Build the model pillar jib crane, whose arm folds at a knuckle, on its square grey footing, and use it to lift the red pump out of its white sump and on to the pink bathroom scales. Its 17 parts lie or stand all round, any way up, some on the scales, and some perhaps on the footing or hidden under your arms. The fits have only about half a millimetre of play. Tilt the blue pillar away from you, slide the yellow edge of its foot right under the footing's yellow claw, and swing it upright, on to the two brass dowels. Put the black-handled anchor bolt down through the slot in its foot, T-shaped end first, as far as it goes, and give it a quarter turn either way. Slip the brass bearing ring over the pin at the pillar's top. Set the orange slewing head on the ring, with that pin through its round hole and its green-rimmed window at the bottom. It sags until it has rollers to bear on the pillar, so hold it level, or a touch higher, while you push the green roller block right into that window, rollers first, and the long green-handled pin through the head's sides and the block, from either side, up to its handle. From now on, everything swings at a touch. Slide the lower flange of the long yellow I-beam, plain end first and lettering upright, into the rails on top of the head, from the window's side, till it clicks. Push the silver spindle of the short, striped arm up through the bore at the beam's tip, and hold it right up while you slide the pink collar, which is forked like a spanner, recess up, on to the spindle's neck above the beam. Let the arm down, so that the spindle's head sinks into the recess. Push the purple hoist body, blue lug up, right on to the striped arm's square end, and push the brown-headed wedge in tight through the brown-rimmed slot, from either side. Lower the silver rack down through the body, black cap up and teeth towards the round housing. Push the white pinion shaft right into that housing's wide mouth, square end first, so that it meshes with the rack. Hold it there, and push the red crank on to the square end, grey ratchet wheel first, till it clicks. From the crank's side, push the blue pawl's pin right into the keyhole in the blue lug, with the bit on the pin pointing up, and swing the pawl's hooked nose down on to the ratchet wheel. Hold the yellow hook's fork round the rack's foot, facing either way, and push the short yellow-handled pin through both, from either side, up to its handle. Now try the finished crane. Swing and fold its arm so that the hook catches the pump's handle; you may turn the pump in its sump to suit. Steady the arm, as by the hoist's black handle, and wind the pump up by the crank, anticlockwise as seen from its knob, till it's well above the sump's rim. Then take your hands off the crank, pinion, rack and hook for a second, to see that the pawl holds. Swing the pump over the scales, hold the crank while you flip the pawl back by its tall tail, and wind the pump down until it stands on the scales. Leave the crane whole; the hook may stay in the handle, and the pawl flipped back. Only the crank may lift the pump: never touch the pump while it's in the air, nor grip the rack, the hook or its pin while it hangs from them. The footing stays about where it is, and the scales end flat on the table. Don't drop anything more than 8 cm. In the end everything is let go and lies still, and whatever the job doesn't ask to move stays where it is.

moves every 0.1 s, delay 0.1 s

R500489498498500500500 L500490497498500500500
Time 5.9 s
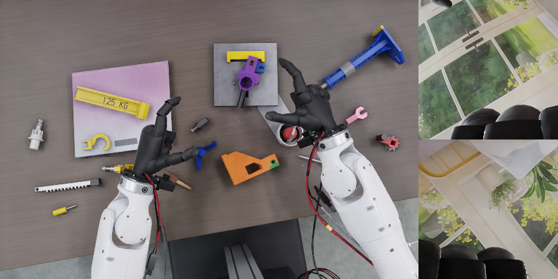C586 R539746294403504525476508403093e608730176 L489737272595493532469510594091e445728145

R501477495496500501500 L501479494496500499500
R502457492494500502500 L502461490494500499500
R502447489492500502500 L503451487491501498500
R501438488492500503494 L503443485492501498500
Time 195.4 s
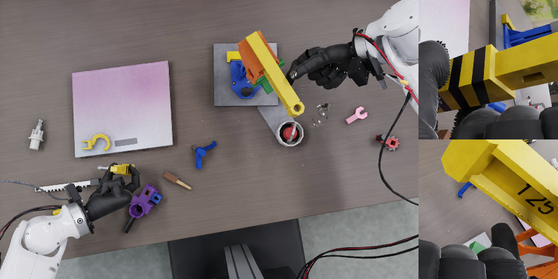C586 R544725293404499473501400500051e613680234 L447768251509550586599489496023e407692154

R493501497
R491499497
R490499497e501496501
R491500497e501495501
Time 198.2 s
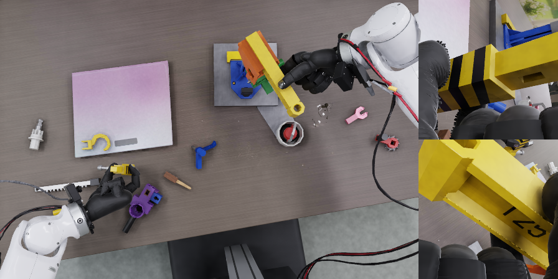C586 R538725291404498473502400500033e612680234 L447768251509550586599489496023e407692153

R500500500500500500470
R500500500500500500470
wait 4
L502489500499497496490
L504478501497495492490
L506469503495494488490
L507465505494493486490
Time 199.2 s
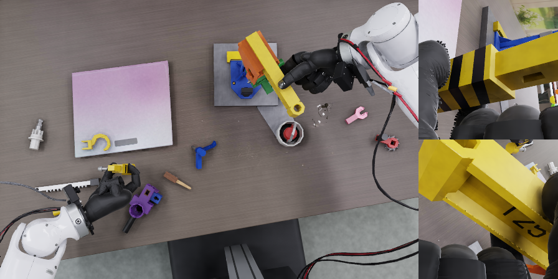C586 R538725291404498473502400500033e612680234 L448762252509552585598480502023e406689152

L507464507494493486490
L507465508493493485490
L507466509493492485490
L507467510494492485490
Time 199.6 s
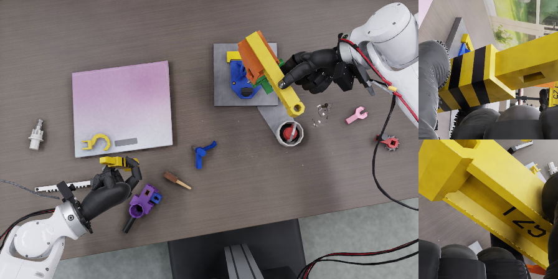C586 R538725291404498473502400500033e612680234 L450748255511559580590460517023e404683151

L507468512494492485490
L506469513494492485490
L505469514494492486490
L505470516494492486490
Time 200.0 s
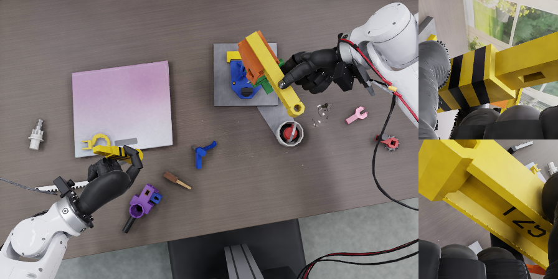C586 R538725291404498473502400500033e612680234 L453735260515564575576444532023e403679150

L506471517494492485490
L506472518494492485490
L505473519495492485490
L505473521495492485490
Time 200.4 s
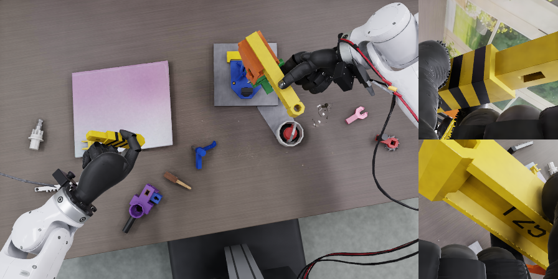C586 R538725291404498473502400500033e612680234 L454724267520568571557433547023e403678151

L506475522494492485490
L506475523495492485490
L505476524495492485490
L505478525494492485490
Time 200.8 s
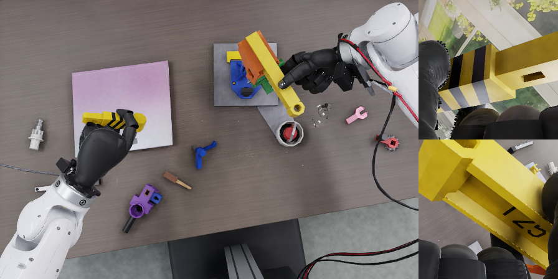C586 R538725291404498473502400500033e612680234 L456715276527569567535428560023e404682153

L505478527494492485490
L505479528495492484490
L503480529495492484490
L502482530494492485490
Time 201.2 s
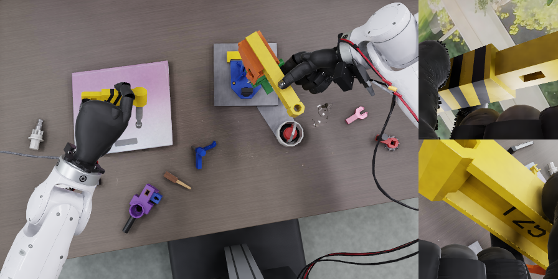C586 R538725291404498473502400500033e612680234 L457708287535569564510430570023e407690159

L502482532494492485490
L502483532495492485490
L500489520498494491490e512516516
L500491517498495493490
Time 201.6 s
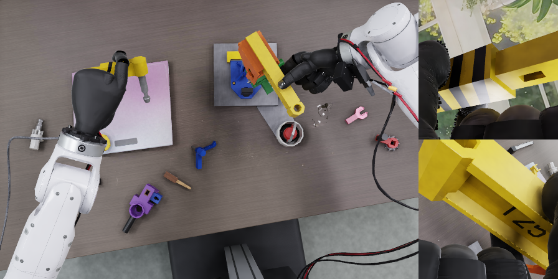C586 R538725291404498473502400500033e612680234 L458702298541567562488436576023e411697168

L500494519496495491490
L501492520497496492490
L500493515498496494490
L499496512498497495490
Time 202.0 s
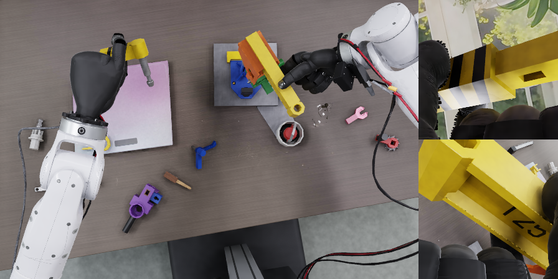C586 R538725291404498473502400500033e612680234 L459700305545565561477442578023e415701174

L500497511499498496490
L499498510499498497490
L500498509499498497490
L500499508499498497490
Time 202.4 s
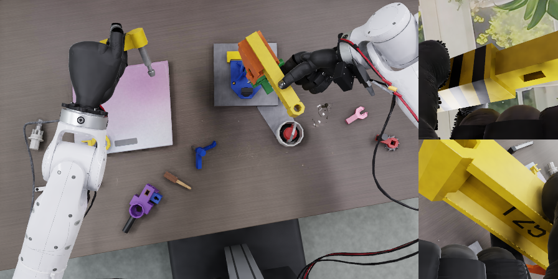C586 R538725291404498473502400500033e612680234 L459699309546564562472445578023e418703178

L501499508499498497490
L500499508498498497490
L500499505
L500499502
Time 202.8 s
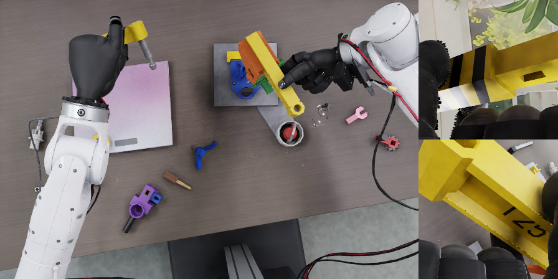C586 R538725291404498473502400500033e612680234 L459699311547563561468448579023e419703180

hold
hold
Le492488501
Le484475502
Le482468503
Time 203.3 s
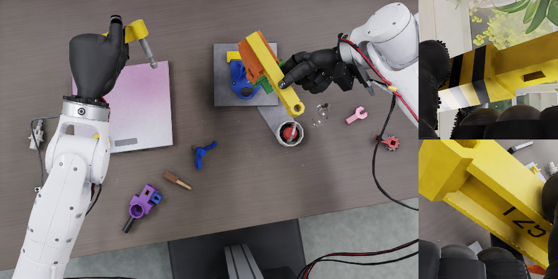C586 R538725291404498473502400500033e612680234 L459699312548563561467448579023e418701181

Le483466504
L497501500e483462504
L493500500e484457505
L490501499e485454505
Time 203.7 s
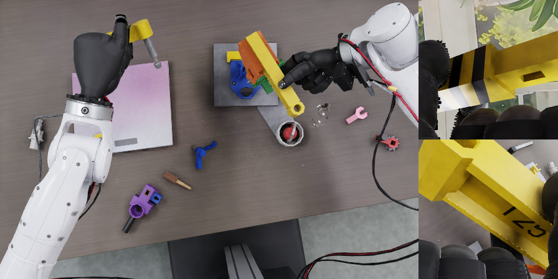C586 R538725291404498473502400500033e612680234 L461698312548563561469448579023e413690183

L489502499e488455505
L489502499
L489502499
L489502499e494475501
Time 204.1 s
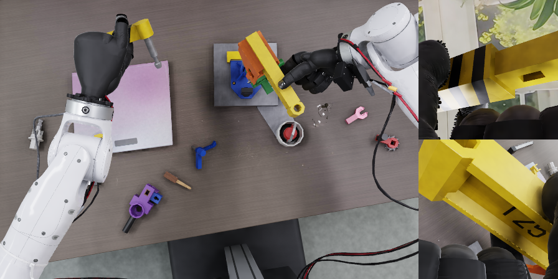C586 R538725291404498473502400500033e612680234 L461698312548564561469447579023e411683184

L490502499e494476502
L488502499
L486502499500497500490
L486502499500497499490
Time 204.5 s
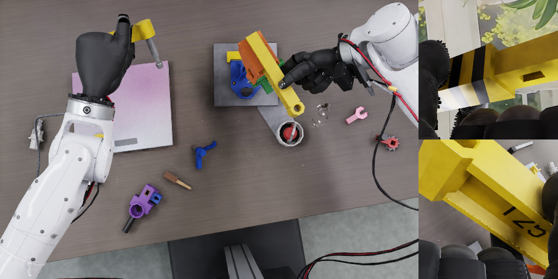C586 R538725291404498473502400500033e612680234 L462698312548563561469447579023e410680185

L491503500
L495505499
L497504499
L498502499
